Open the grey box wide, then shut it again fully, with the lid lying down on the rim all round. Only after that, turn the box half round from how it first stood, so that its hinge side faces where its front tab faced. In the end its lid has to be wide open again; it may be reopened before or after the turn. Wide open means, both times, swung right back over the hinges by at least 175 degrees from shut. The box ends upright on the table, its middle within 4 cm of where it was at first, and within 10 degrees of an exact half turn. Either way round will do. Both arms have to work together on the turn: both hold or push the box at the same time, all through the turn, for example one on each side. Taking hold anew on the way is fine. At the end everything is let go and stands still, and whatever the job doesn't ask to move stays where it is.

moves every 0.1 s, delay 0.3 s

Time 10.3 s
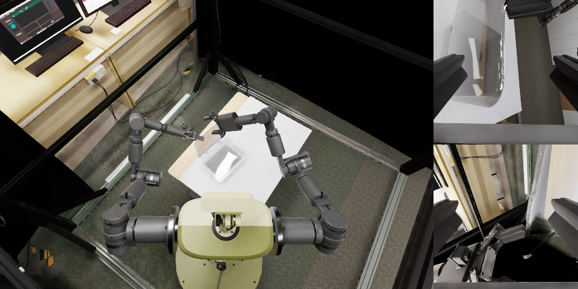C562 R487774423428565526548573451079e584760356 L482778404586551498545422456079e406776351

Re508496504 L491504510498498496500
L490504510498498496500
L491503508498498497500
R503500498 L491504508498498497500
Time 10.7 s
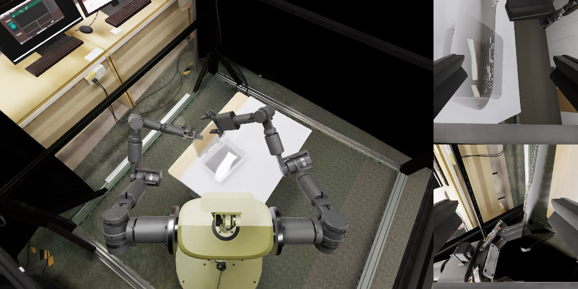C562 R485773424428564526548573452079e583758356 L481779406587549498544420458079e405777350

R506499495 L491505509498498496500
R507499494 L491505509498498496500
R507500493 L491506509498498496500
R506501494e512501502 L492505508498499497500
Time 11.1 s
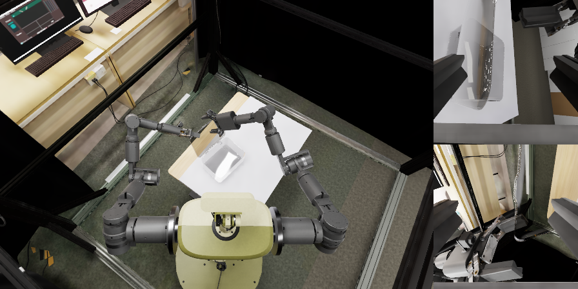C562 R486773424428564527548574452079e585758357 L477781410590544499541417462079e403777350

R506501494e513501502 L492506508498498497500
R507501494 L492507508498498496500
R507500493 L492508508498498496500
R507500493 L491508508498497496500
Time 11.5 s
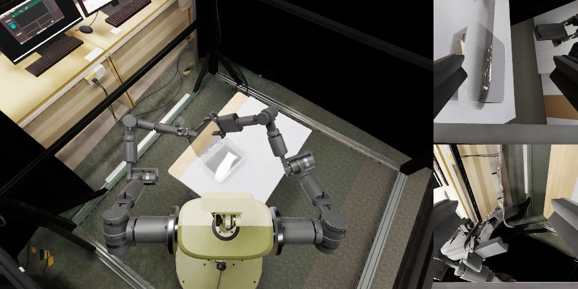C562 R488773420428564526548573452079e588760357 L474784413592539500537414466079e401777349

R506500494 L493506507498498497500
R506501495 L493508507498498497500
R507502494 L493509507498498496500
R507502493 L493510507497497496500
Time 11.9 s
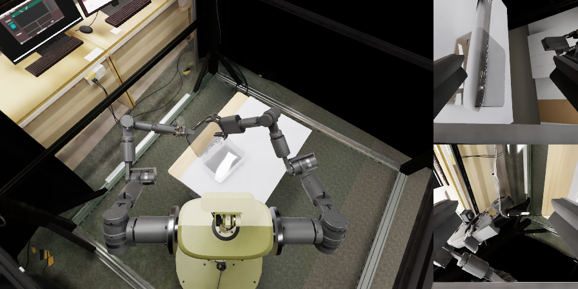C562 R491772419428564527548574452079e591761357 L471786416594534502533411468079e399778349

R507502493 L493510507497497496500
R506502494 L494508506498498497500
R506503494 L494508506498498498500
R506503493 L494510506498497497500
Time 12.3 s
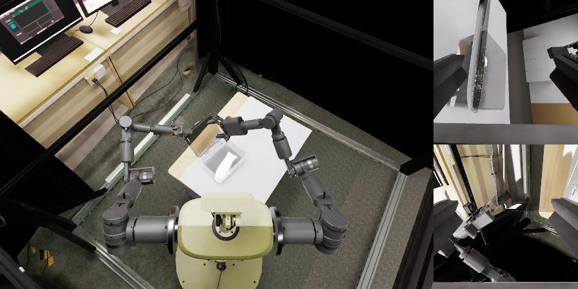C562 R494773416428564527548574452079e594764356 L468790419596529504529408473079e397778348

R507502493 L494511506497496497500
R507502493 L494510507497496497500
R506502494 L495509505498497497500
R503502497 L496510504499498499500
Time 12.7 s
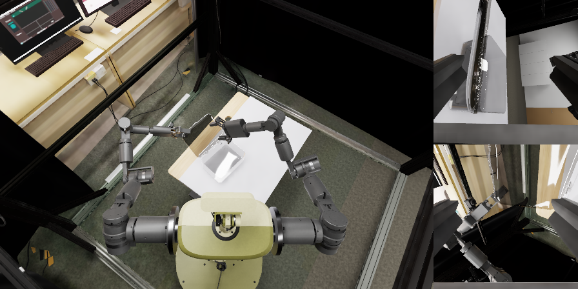C562 R497774413428564527548574452079e596766355 L465794422597525507526406477079e396778348

L497512504499498500500
L497514504499497500500
L497514504500497500500
L497510502500497500500
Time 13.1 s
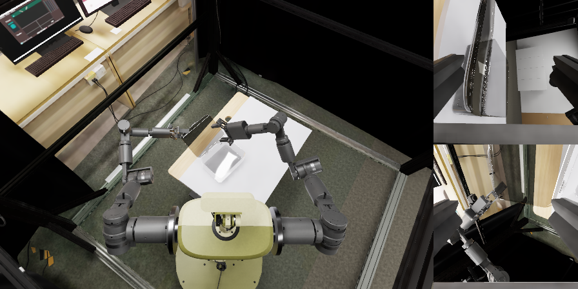C562 R498774412428564527548574452079e598767355 L464798424597522510524405480079e396779347

L498510502
L499513501500498500500
L499512502
L499511502500498500500
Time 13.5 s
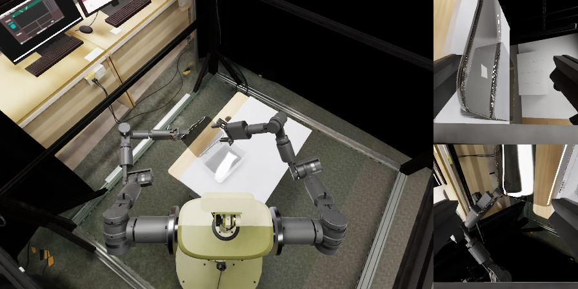C562 R498774411428564527548574452079e598767355 L462804425596523514525405482079e396781345

L499510501
L499509501500498500500
L499505501
L500505500
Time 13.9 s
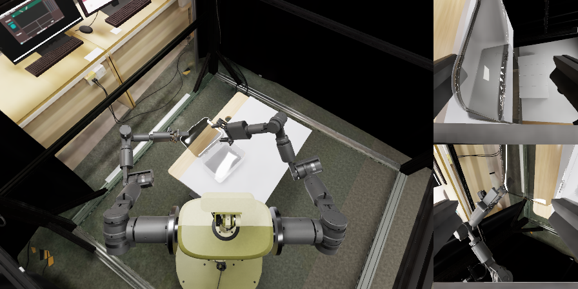C562 R499774411428564527548574452079e598767355 L462809426596523517526405483079e396782344

L500506500
L500506500
L500505500
L500505500
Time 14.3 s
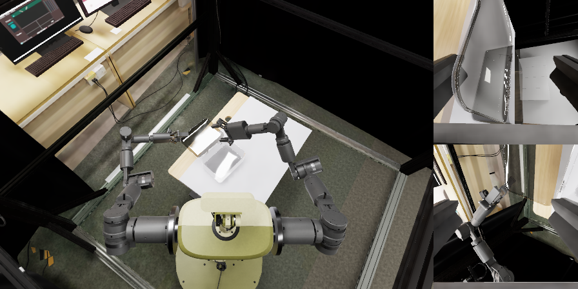C562 R499774411428564527548574452079e598767355 L461812426595523519526405483079e396783343

L500505500500499500500
L500504500
L500504500
L500503500
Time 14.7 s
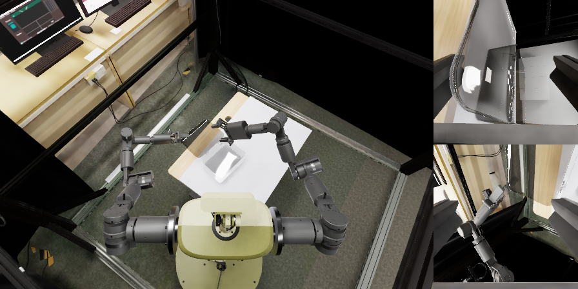C562 R499774411428564527548574452079e598767355 L461814426595523519526405483079e396783343

L500503501
L500503500
L500503500
L500502500500499500500
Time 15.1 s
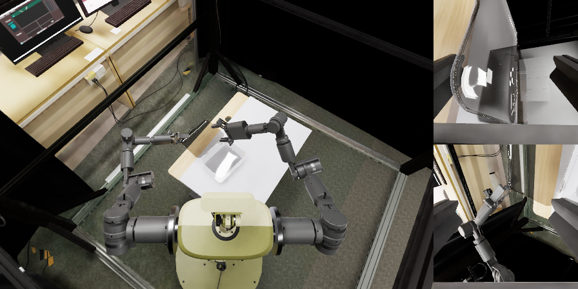C562 R499774411428564527548574452079e598767355 L461816426595523520527405483079e396784342

L500502500e499504496
L500502500
L500502500
L500502500
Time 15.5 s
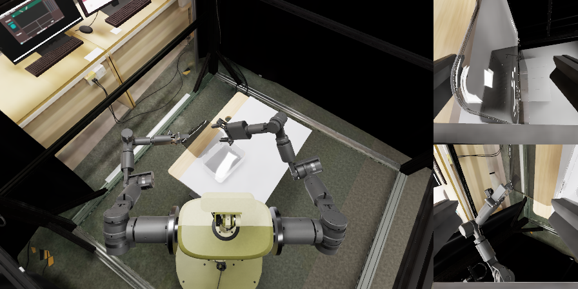C562 R499774411428564527548574452079e598767355 L461816426595523520527405483079e396784342

L499503500
L500502500
L500502501
L500502500
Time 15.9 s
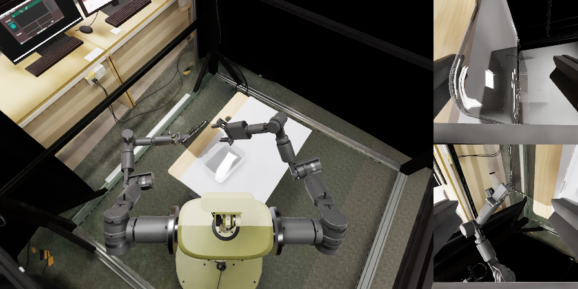C562 R499774411428564527548574452079e598767355 L462817426595523520526405484079e396784342

Le501503497
hold
hold
hold
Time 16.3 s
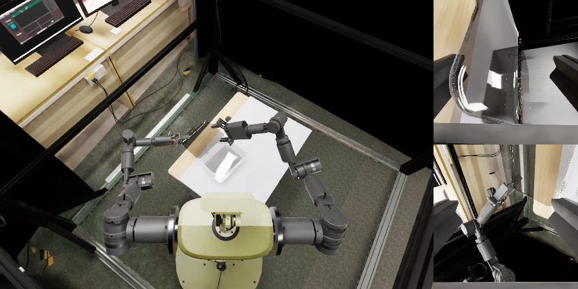C562 R499774411428564527548574452079e598767355 L462818426595523520526405484079e396784342

L500494500
L500488500
L500487500
L500487500500502500500
L500486499
L499485500
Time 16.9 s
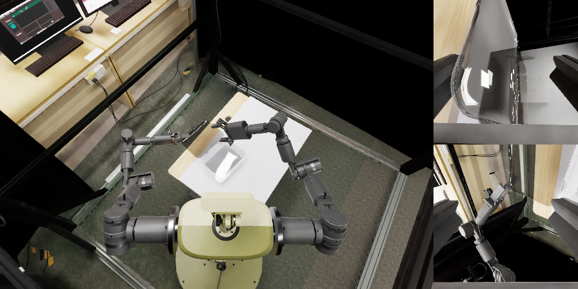C562 R499774411428564527548574452079e598767355 L461815427595523521527405483079e396784342

L500487499500502500500
L501487498500503500500
L502485498501503500500
L502485498
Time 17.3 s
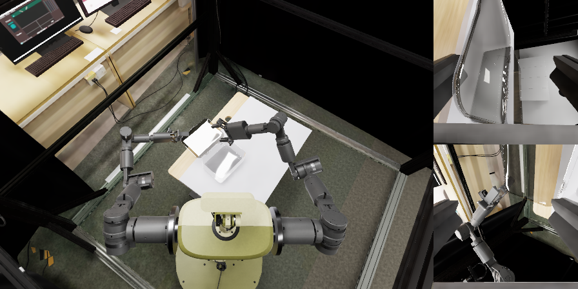C562 R499774411428564527548574452079e598767355 L462810426596523519526405483079e395783343

L501486498500502500500
L501492499
L502492498500502500500
L503489496501503501500
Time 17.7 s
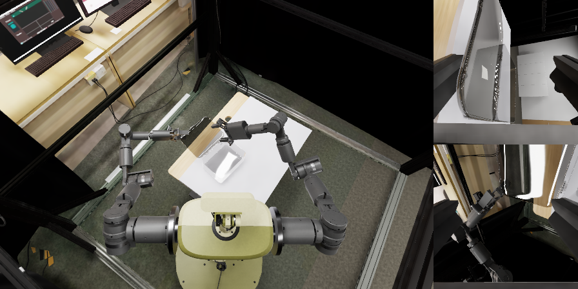C562 R499774411428564527548574452079e598767355 L462804425596523515525405482079e395781344

L504486495501503501500
L504486496501503501500
L504487496501503501500
L504488495502503502500
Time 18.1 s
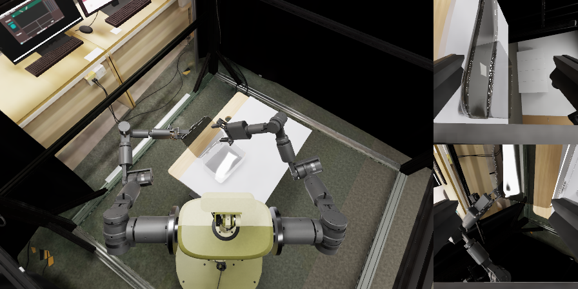C562 R499774411428564527548574452079e598767355 L463800424597523512525405480079e395780346

L505489494503503503500
L506490493503503503500
L507489493503503503500
L506489493503503503500
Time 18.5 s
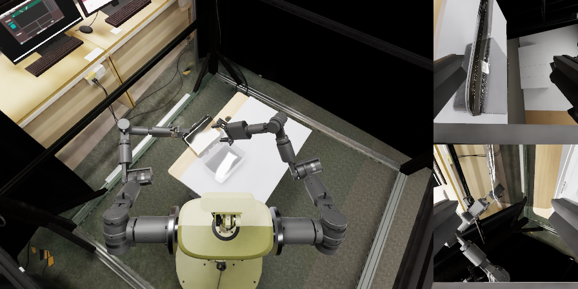C562 R499774411428564527548574452079e598767355 L464794422596525508527406477079e395778347

L504494496501502502500
L505494496501502502500
L507492493502502504500
L507491492502503504500
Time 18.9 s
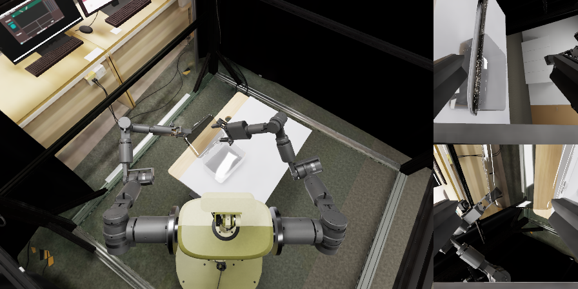C562 R499774411428564527548574452079e598767355 L467790419596528505529408472079e396778347

L507492492502503504500
L508491493502502504500
L505494495502502502500
L502498498
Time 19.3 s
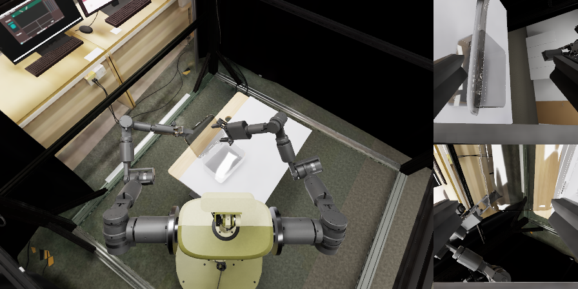C562 R499774411428564527548574452079e598767355 L469787417594534503533411469079e397778348

hold
hold
hold
L504498496501500502500
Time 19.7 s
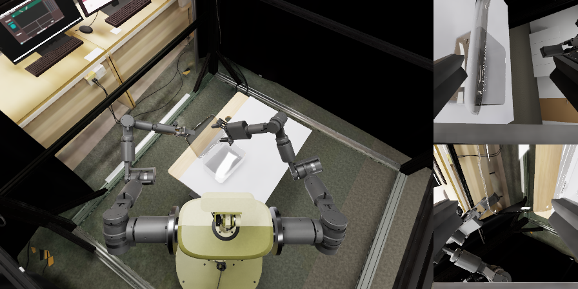C562 R499774411428564527548574452079e598767355 L471785415593536502535412467079e398777349

R500500499 L507495493501501503500
L509494491502502503500
R501500499 L510494491502502503500
L510495491502502503500
L507496492501501503500
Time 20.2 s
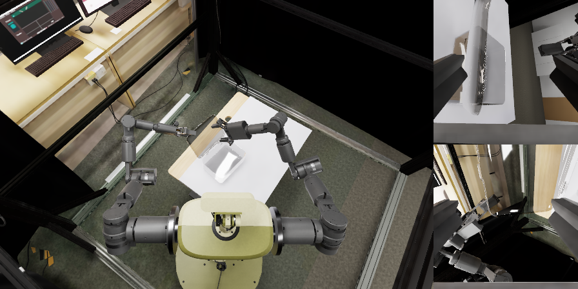C562 R499774411428564527548574452079e598767355 L473783414592539501537414465079e399777349

L507496492501501503500
R501500499 L509496491502502503500
L510496491502502504500
L510496491502502504500
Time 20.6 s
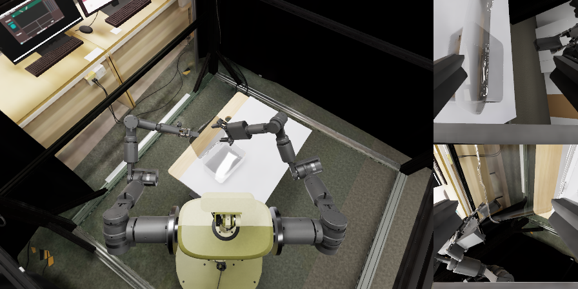C562 R499774411428564527548574452079e599768355 L477781410591542500539416462079e401778349

R501499499 L509496492502502504500
L509497491501502503500
L509497490501502502500
R501500499 L510497490501502502500
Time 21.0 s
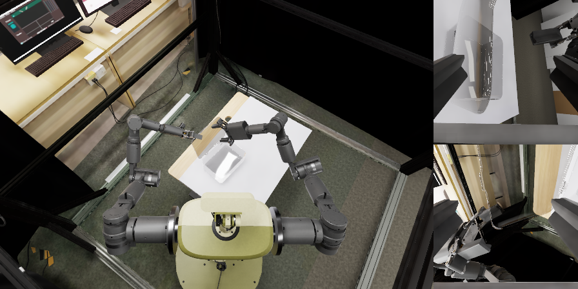C562 R499774411428564527548574452079e599768355 L481779406588547499543419459079e404778350

L510497490
L508498492500501502500
L508499492
L510499491500501501500
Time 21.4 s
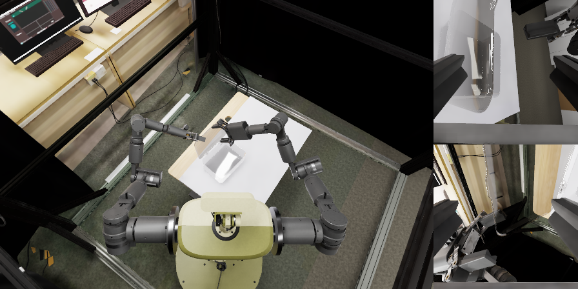C562 R499774411428564527548574452079e599768354 L484778403587550497544421457079e406777350

L511499490499502500500
L511499489
L508499492e497501499
L508501492500501501500e496501499
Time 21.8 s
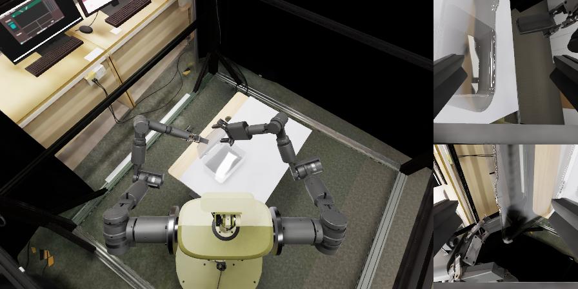C562 R499774411428564527548574452079e599768354 L488777399585552496545422456079e408778350

L509502491
L510502490
L510502490
L508502492
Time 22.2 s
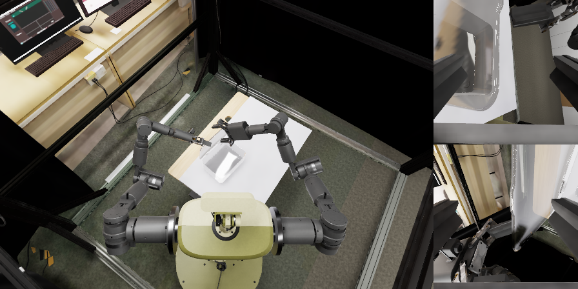C562 R499774411428564527548574452079e599768354 L492777395585553494545422457079e409779349

R504502497 L503504501498500501500e494497502
R507504493 L499507509496499502500e491493506
R508506492 L498508512495497502500
R508506492 L499508512495497502500
